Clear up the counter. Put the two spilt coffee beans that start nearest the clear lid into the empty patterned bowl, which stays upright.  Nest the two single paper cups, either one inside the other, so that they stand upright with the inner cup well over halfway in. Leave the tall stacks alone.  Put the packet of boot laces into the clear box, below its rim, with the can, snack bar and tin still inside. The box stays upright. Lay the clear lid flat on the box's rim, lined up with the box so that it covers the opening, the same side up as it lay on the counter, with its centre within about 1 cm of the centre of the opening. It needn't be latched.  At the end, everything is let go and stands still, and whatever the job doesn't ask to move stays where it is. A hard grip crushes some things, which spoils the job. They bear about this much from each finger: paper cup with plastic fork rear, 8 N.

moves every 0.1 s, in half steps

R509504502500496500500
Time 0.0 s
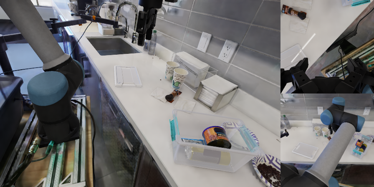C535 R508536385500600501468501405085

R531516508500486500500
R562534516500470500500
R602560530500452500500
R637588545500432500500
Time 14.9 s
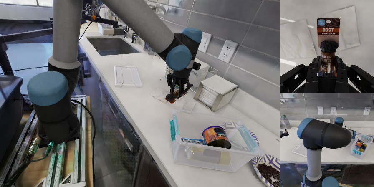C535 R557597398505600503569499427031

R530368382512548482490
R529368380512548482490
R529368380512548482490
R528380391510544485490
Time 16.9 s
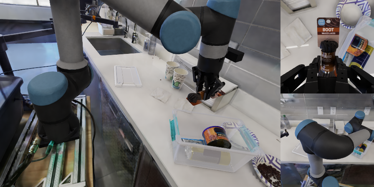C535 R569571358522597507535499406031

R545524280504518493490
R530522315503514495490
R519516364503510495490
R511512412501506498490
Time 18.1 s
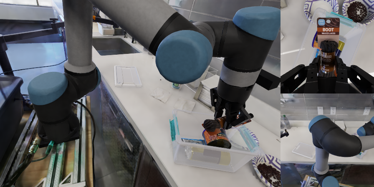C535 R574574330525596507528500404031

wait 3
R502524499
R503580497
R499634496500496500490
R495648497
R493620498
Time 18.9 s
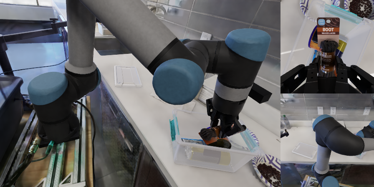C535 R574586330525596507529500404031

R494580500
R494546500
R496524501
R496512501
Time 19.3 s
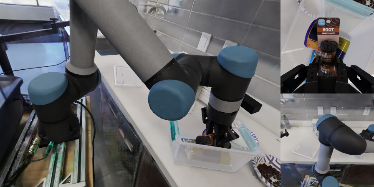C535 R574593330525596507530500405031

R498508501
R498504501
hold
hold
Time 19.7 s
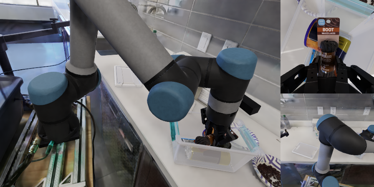C535 R573594330525596508530500405031

hold
hold
R500498500500500500517
R500496500500500500517
R500494500500500500517
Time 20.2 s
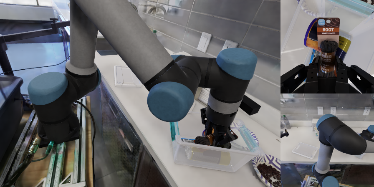C535 R573594330525597508530500405031

R500492500500500500517
R501462498500500500517
R501430498
R501402498500500500482
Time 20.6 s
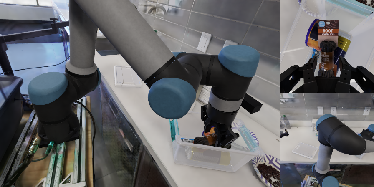C535 R573591330524597508530500405048

R502382499499500498482
R502404499499500498482
R502430499
R502456499499500498491
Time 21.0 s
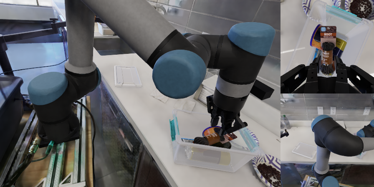C535 R573580330524597508530501405030

R502474499
R502484499
R502490499
R502494499
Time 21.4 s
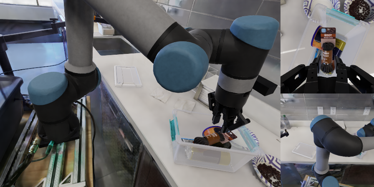C535 R573577330525597508530500405030

hold
hold
hold
R500504500
R500504500
R500504500
R498504501
R498504501
R498504501
R498504501
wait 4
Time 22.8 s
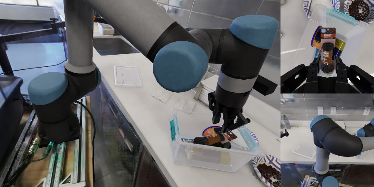C535 R573577330525596508530500405030

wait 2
R506500507
R519498532501500504500
R538496570502502508500
R561494622501502512500
R580494677500504516500
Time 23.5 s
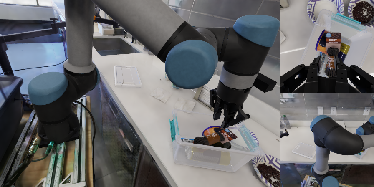C535 R577577337522597509529502404030

R590494735500504521500
R571494696498504517500
R568496739497504519500
R557500781495504520500
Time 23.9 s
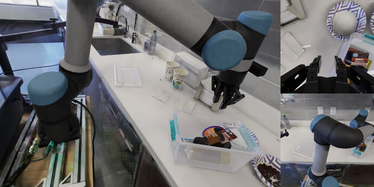C535 R586577359516598508528504404030

R542500733496502516500
R528502783492504517500
R515502714492502510500
R499504766489504511500
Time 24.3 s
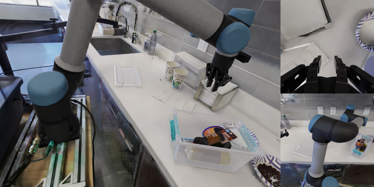C535 R591578393508600506526503403030

R494504705490502509500
R473508763488504510500
R473506702489502507500
R448510755487502506500
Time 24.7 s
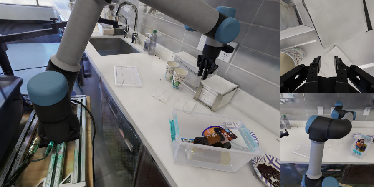C535 R589579421504600501524500403030

R454508695489502505500
R429510739487502504500
R405514765484502502500
R417510718488502501500
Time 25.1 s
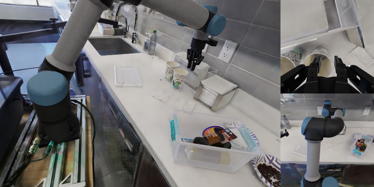C535 R582580449502600496524495403030

R399514727487502499500
R393514712487502497500
R392514694489502497500
R408510654491500496500
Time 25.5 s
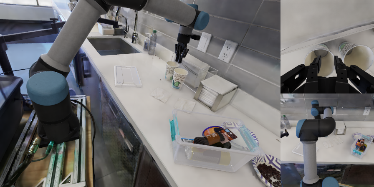C535 R570582474502600490523490403030

R434506605493500498500
R459502563
R478500533
R488498518
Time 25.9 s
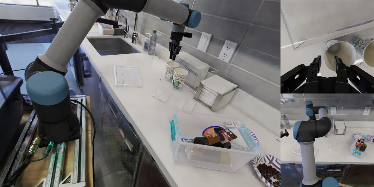C535 R564583483503599488523488403030

R494498510
R498498507
R499498504
hold
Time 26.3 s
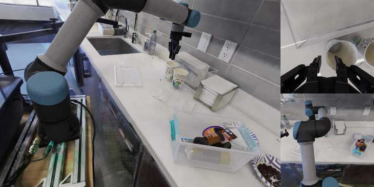C535 R563583484503599488523488403030

hold
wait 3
R499516498
R499546496
R499560496
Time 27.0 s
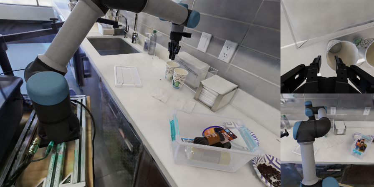C535 R563584485503599488523488403030

R499554496
R499540496
R499524496
R499514496
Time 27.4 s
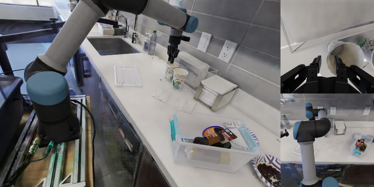C535 R563589484503599488523488403030

R499510498
R501506498
R501504498
hold
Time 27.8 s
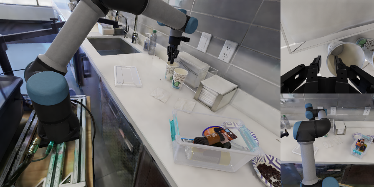C535 R563590484503599488523488403030

hold
hold
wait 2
R500498500500500500470
R500498500500500500470
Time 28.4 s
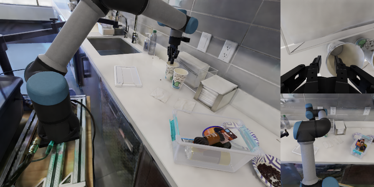C535 R563590484503599488523488403030

R498498501500500500470
hold
R500498500500500500480
R500498500500500500494
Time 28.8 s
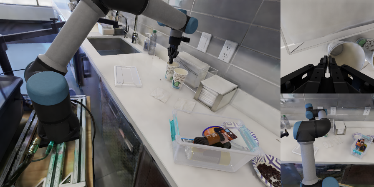C535 R563590484503599488523488403004

R500474500
R499450498
R501410498
R503376495
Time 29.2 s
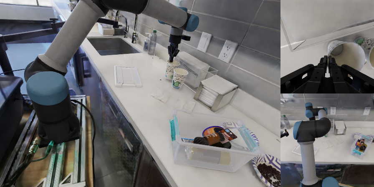C535 R563586484502599487523487403004

R504350493
R504334491
R504344491
R504356491
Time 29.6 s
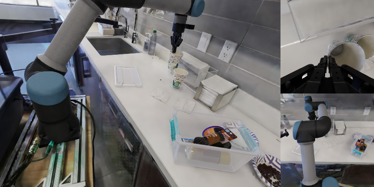C535 R563569483502599487523487403004

R502394493
R501428496
R501454498
R501472498
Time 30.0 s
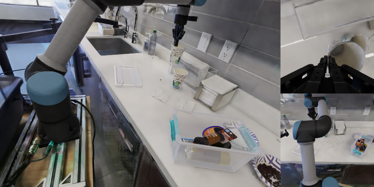C535 R563559482502599487523487403004

R502484499
R502492499
hold
R500504500
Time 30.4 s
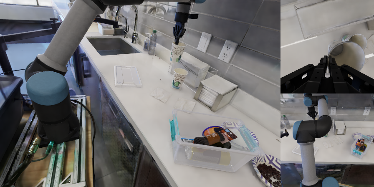C535 R564557482503599488523488403004

R500506500
R500508500
R500508500
R500506500
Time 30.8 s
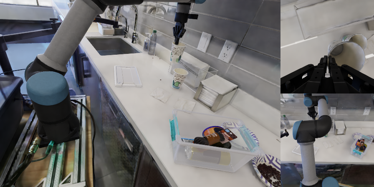C535 R564557482503599488523488403004

R500504500
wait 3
R511500472
R533500408
R551500345
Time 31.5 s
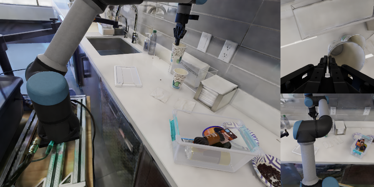C535 R565558478503599488523487403004

R552498328
R540498360
R524498406
R512498447
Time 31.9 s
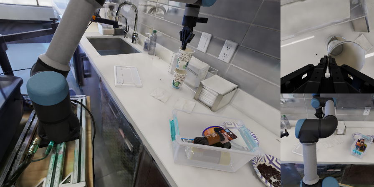C535 R570558461503599488523487403004

R505496474
R501496487
R501496496
R499496498
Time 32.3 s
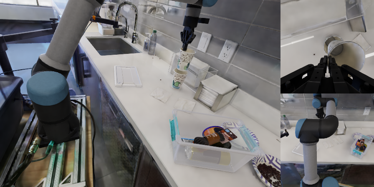C535 R571558459503599488523487403004

hold
hold
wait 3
R503532503
R505602503
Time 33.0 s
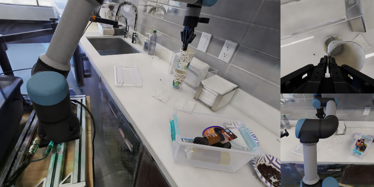C535 R571558459503599488523488403004

R502670499
R499690498
R497656497
R497608497
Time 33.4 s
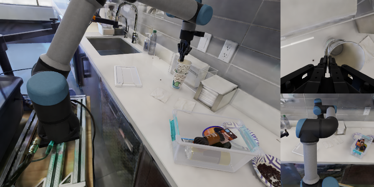C535 R571576459504599488523488403004

R497564497
R497538497
R499524498
R499516498
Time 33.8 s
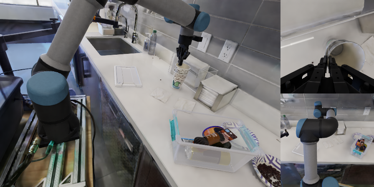C535 R571582459504599488523488403004

R499512498
R499508498
hold
hold
